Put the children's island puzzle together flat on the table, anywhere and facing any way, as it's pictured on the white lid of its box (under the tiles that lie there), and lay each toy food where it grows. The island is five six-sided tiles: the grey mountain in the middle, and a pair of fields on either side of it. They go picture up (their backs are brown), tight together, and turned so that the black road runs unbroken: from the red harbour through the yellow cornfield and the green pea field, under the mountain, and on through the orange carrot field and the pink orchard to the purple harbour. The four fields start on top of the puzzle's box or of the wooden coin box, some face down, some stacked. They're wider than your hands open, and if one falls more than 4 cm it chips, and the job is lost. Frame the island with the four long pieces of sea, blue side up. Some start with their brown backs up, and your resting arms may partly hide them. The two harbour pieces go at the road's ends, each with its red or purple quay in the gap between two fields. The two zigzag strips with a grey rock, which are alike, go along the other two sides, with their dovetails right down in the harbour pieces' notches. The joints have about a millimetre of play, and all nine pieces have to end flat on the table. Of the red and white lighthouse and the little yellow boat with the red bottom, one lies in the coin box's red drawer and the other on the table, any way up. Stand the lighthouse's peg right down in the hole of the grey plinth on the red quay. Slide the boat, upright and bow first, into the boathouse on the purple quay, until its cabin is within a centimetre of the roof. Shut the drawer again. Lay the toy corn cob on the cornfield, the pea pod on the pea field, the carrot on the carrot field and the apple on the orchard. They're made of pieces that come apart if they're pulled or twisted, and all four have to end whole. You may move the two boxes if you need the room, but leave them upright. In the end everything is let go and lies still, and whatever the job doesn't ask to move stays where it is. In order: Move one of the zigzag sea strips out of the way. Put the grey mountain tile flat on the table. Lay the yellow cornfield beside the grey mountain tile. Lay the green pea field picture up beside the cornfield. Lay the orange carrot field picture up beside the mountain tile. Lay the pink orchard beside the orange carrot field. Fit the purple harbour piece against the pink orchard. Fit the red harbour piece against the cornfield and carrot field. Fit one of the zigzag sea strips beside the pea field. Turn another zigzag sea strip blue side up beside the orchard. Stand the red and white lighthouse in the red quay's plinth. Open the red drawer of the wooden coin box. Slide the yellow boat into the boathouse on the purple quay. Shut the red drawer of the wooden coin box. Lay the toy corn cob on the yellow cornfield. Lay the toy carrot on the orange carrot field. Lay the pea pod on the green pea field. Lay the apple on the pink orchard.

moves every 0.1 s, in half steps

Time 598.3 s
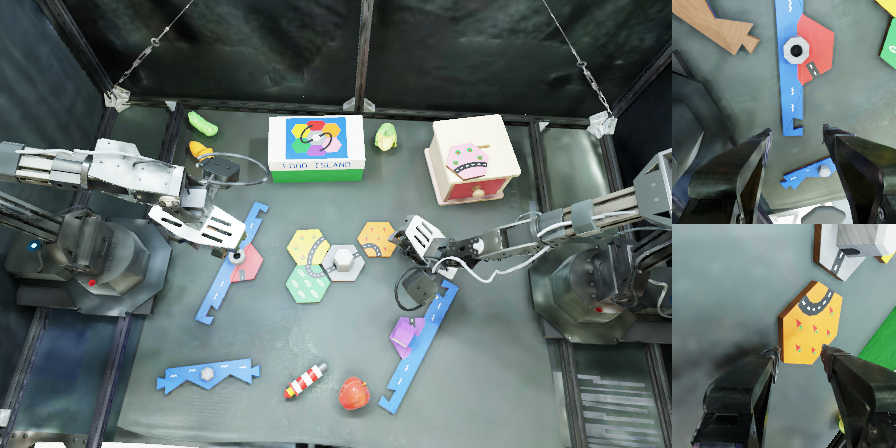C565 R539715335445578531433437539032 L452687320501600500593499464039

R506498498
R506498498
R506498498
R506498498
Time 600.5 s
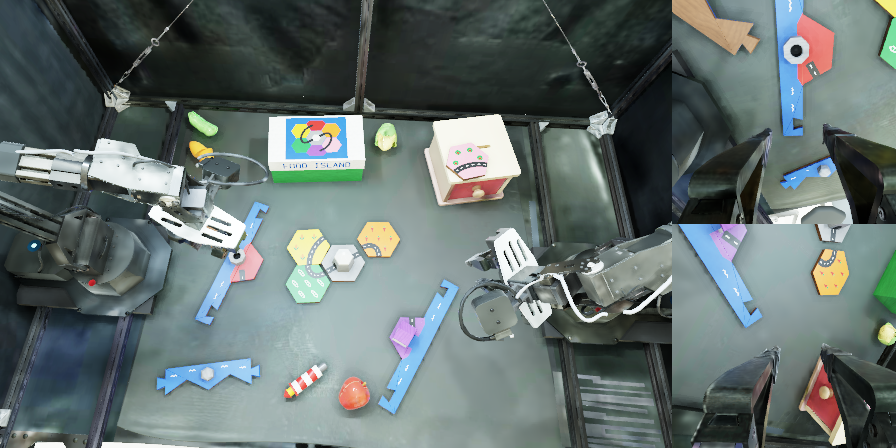C565 R567679307461587531453452574032 L452687320501600500593499464039

R543442440471520478500
R541444442471518476500
R539444442473516473500
R539446444474514469500
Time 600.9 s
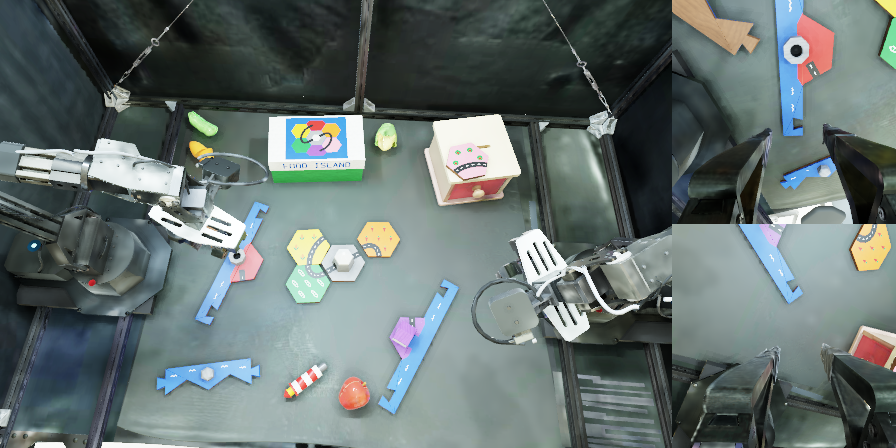C565 R576669298478596519456473586032 L452687320501600500593499464039

R537448444474512467500
R520466463485506479500
R503482480491502490500
R494494492
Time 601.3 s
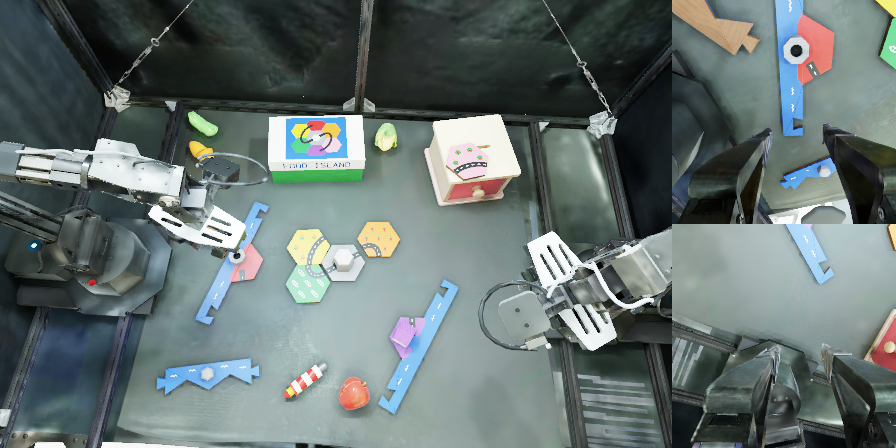C565 R581664293489599511457485589032 L452687320501600500593499464039

R490496495
R490498497
R490498497
R492498498
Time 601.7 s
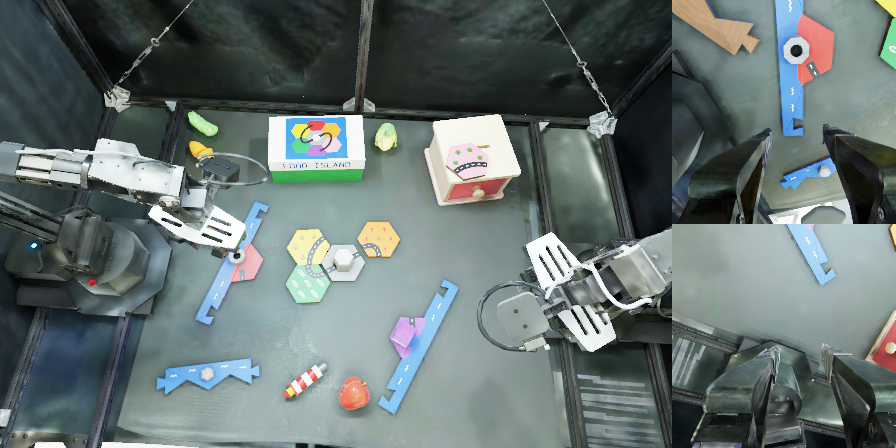C565 R580664292490599511457486589032 L452687320501600500593499464039

R494498500
hold
hold
L514502505500516502500
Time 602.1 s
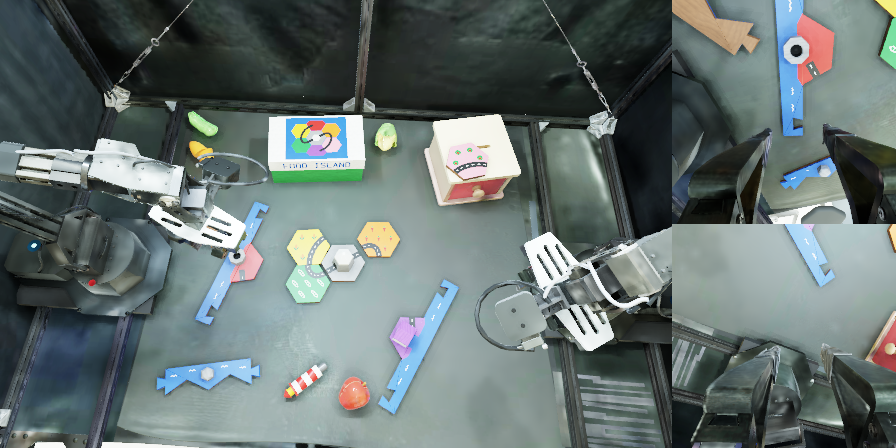C565 R580664292490599510457486589032 L452688320500600500593500462039

L526506509498530506500
L539506510498538508500
L541506512498538508500
L543506512496540506500
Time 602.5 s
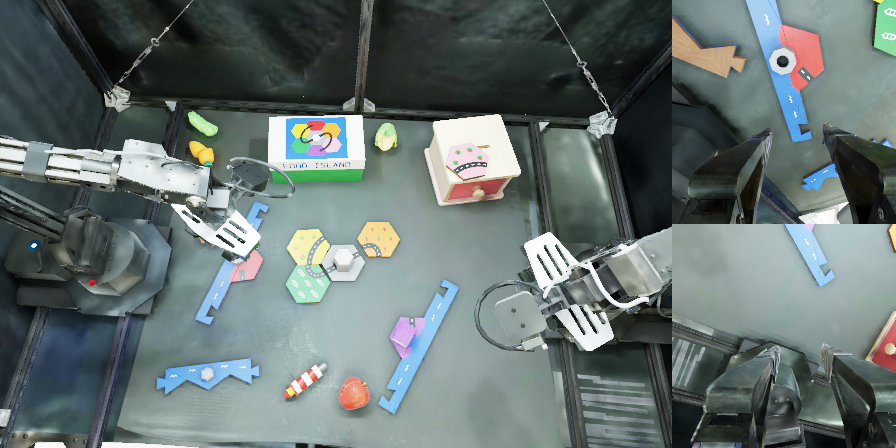C565 R580664292490599510457486589032 L458689321495600499581504441039

L541506514496540506500
L543504514496540504500
L543504512496540504500
L543504512496540502500
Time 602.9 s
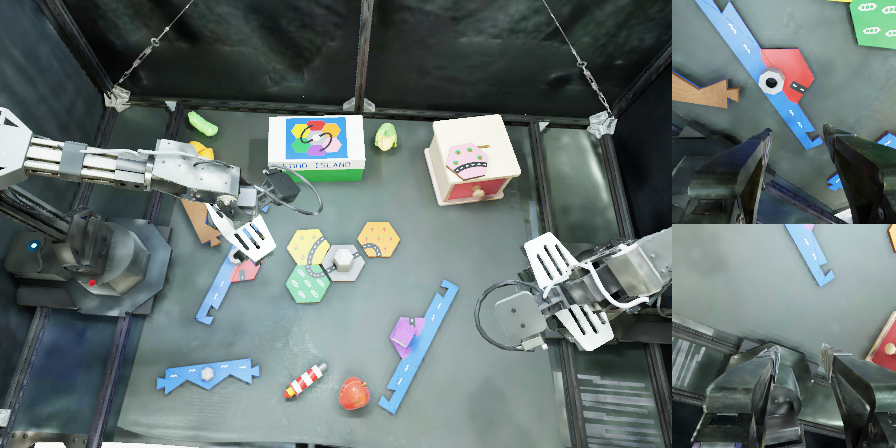C565 R580664292490599510457486589032 L465691323490600499562505422039

L541504512496540502500
L543502512496540500500
L543504512494542500500
L541504514494540500500
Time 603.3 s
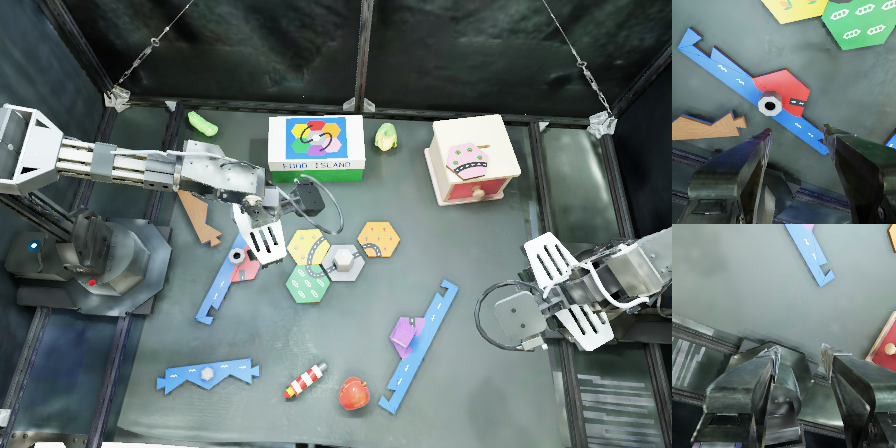C565 R580664292490599510457486589032 L471693325488599499538504408039

L541502514494540500500
L541502514494540500500
L543502512494540498500
L543502512494540498500
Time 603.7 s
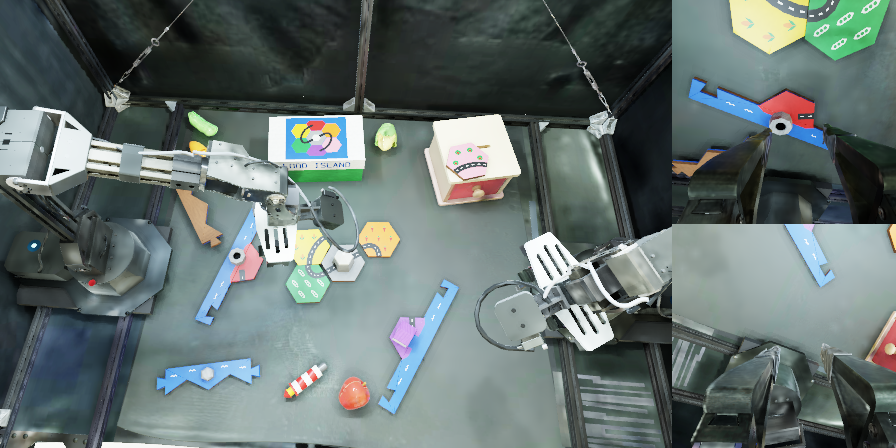C565 R580664292490599510457486589032 L478695327486599499512501401039

L543500512494540496500
L543500514494540496500
L543500514494540496500
L543500514494540496500
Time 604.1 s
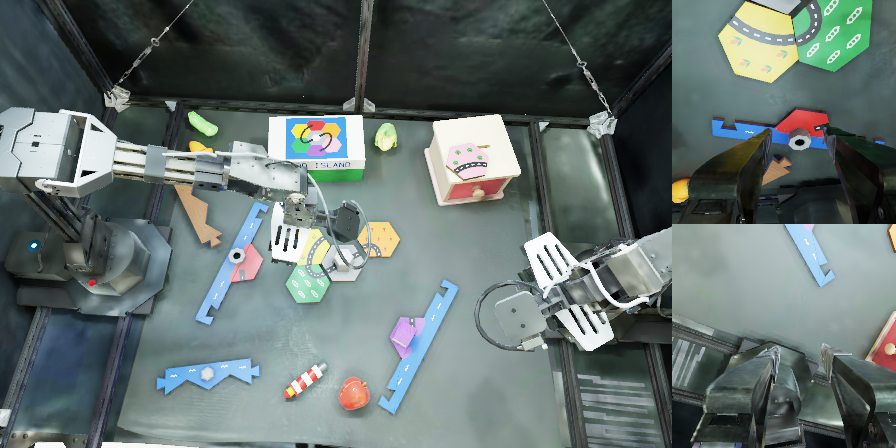C565 R580664292490599510457486589032 L485696329486599499484497401039

L543500514494540496500
L543498514494540496500
L541498514494540496500
L541498514494540494500
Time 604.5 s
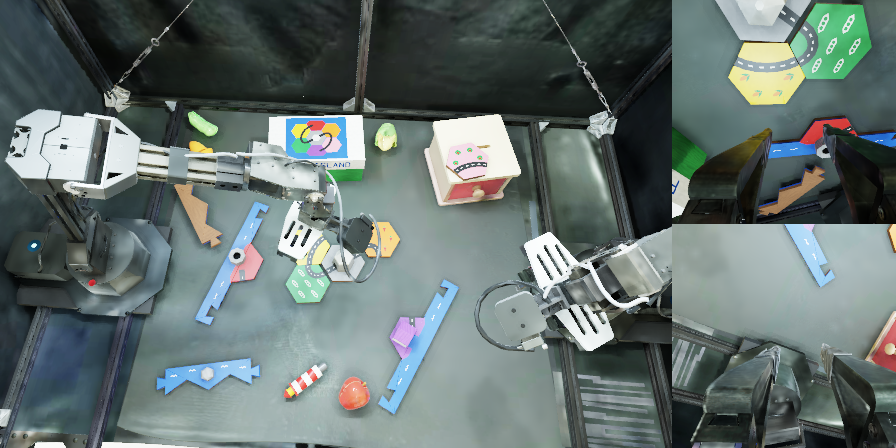C565 R580664292490599510457486589032 L491698331485599499458493409039

L543496512494540494500
L543496512494540494500
L543496514494540494500
L543498514494540492500
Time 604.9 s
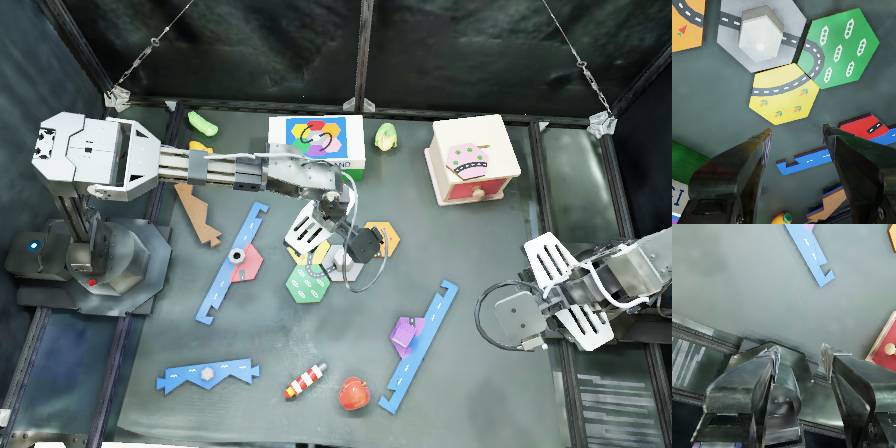C565 R580664292490599510457486589032 L498700332486599500435490424039

L543496514496540492500
L543496514496540492500
L543494512494540492500
L543494512494540492500
